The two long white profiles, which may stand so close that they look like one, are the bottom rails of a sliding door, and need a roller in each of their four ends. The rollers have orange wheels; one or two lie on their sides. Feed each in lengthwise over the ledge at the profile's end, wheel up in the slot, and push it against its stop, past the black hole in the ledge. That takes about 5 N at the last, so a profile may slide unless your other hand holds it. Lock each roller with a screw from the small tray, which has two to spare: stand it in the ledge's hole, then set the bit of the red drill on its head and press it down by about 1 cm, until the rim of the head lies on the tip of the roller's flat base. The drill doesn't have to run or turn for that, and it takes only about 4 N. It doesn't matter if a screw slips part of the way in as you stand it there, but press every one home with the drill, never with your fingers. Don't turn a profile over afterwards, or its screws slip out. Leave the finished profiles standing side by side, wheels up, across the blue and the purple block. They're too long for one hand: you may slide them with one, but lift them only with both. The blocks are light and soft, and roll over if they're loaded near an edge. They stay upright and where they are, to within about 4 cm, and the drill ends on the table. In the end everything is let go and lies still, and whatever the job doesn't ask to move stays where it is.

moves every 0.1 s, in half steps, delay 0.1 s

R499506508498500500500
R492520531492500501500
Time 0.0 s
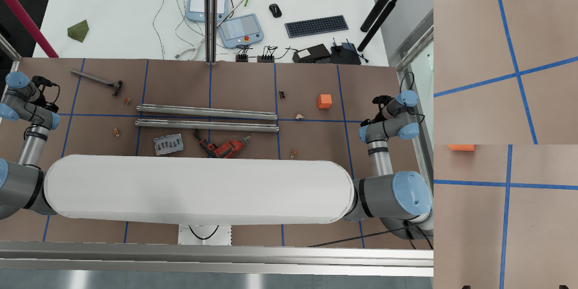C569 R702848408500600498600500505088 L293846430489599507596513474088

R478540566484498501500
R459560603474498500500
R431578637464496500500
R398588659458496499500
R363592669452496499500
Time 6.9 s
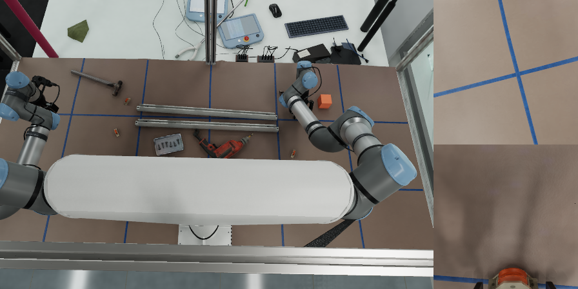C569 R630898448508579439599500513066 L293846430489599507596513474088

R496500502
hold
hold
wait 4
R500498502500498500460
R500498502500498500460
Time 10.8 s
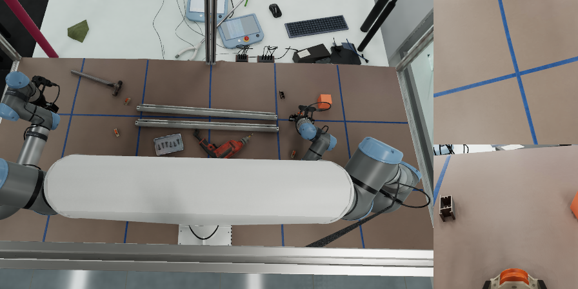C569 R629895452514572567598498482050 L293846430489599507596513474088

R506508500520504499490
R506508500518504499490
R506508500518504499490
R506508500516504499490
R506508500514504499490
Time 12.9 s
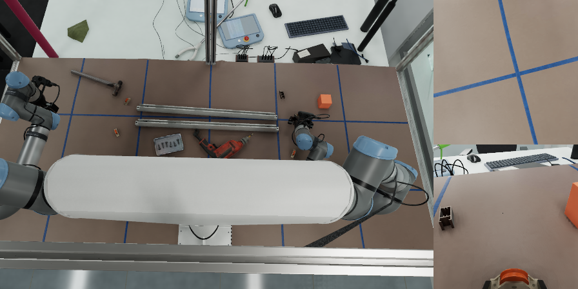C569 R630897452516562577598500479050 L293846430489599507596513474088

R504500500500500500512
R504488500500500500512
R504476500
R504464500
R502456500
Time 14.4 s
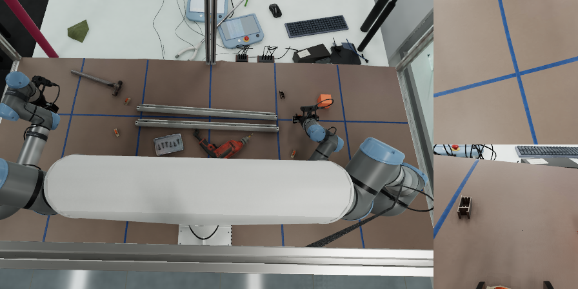C569 R631890452503573568599488508062 L293846430489599507596513474088

R506498500469446480500
R508498497469446480500
R508500497469446480500
R510500497469446480500
R508500497469446482500
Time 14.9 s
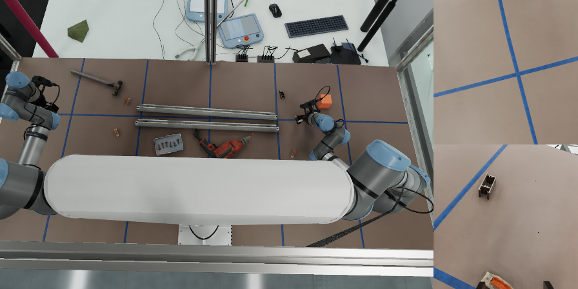C569 R632890451494583555591482538062 L293846430489599507596513474088

R510498499469446482500
R510498499469446482500
R510498499469446480500
R508498499471448482500
R506498500477460485500
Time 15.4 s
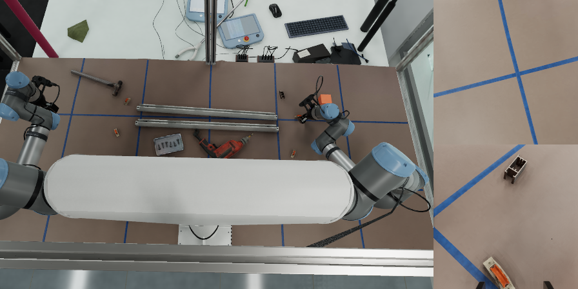C569 R634890451490592538574482565062 L293846430489599507596513474088

R506498500477462485500
R506498500477462485500
R506498500481466487500
R506498500479464487500
R508498499479462487500
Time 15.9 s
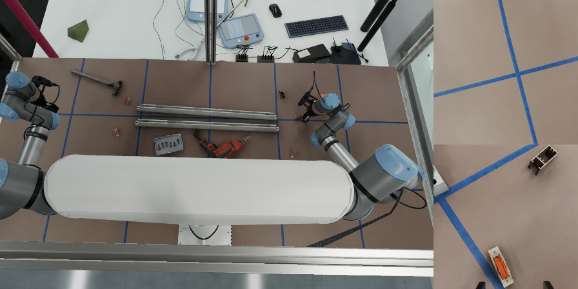C569 R635890451491596525557485581062 L293846430489599507596513474088

R506498500481466489500
R506498500479464487500
R508498499477462485500
R506498500479468487500
R506498500479464487500
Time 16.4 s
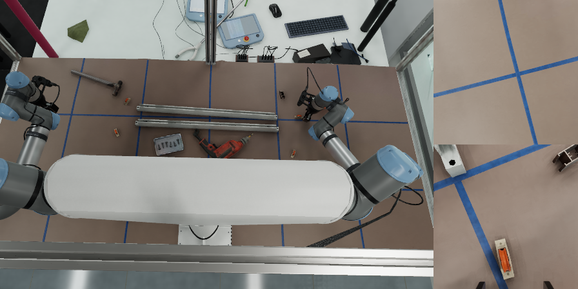C569 R636890450494599511538492592062 L293846430489599507596513474088

R508496499477462485500
R506496500481468487500
R504496500485476491500
R502498500492486495500
R502498500494492498500
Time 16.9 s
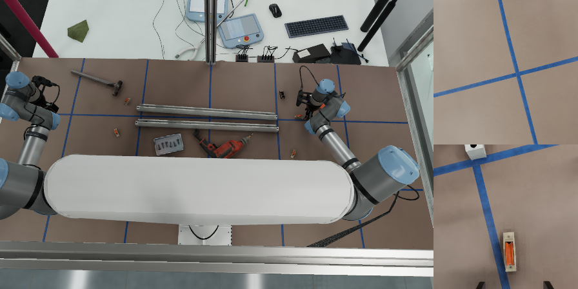C569 R637890450499600501523499597062 L293846430489599507596513474088

hold
hold
hold
hold
hold
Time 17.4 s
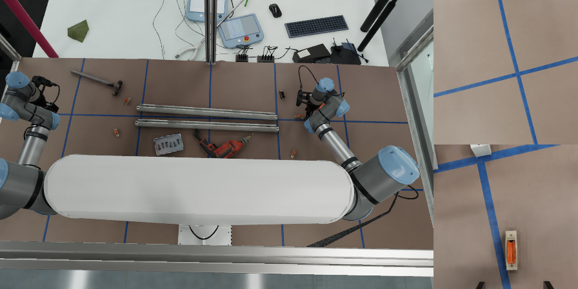C569 R637890450499600500521500598062 L293846430489599507596513474088

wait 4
L515510517
L556540561498506498500
L622584618496514496500
L708634673494522494500
L686618650494520494500
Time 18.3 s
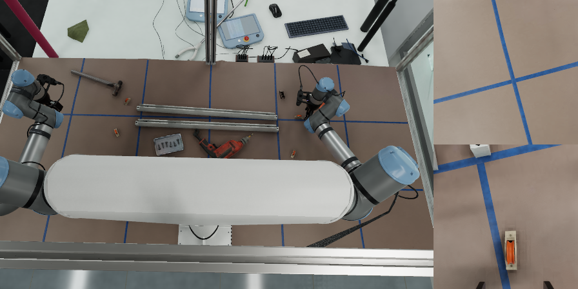C569 R637889450499600500521501598062 L301852439490599507595512471088

L647592611496516494500
L700616613493518492500
L768648619491522491500
L739628599493518490500
L687598570495514492500
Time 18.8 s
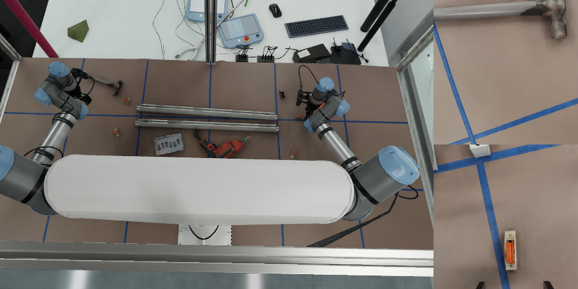C569 R637889450499600500521500598062 L328868457493600504592508462088

L718608558493514490500
L735614545493516490500
L699594533493512492500
L676580523493512492500
L617552512496508496500
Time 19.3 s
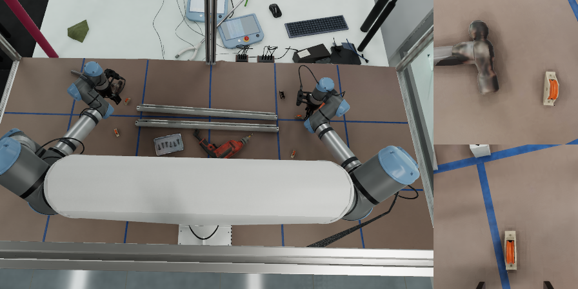C569 R637889450499600500521500598062 L360885466498600501589502455088

L572532505
L540518503
L520510501
L510504501
L506502502
